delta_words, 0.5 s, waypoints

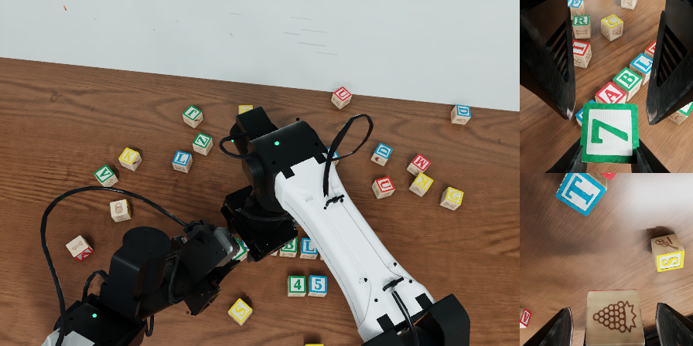R -7 652 212, -29 94 -17, 58 3 -82, 50. L -33 662 193, 67 55 50, 59 0 -81, 29. Camera 777, 2 89 46, 100 -3 0

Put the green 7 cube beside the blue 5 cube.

R left 1 down 6 near 1 ccw 1 L right 0 tipaway 0 close 10
